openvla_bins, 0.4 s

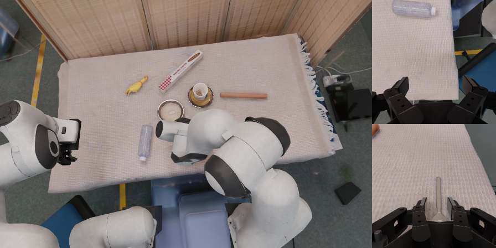R 133 76 1144, 74 17 65, 8 94 -33, 34. L -395 80 831, 3 32 95, 4 95 -32, 85. Camera 1138, -2 -32 -95

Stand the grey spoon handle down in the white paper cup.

128 129 130 128 128 128 102 128 128 128 128 128 128 255
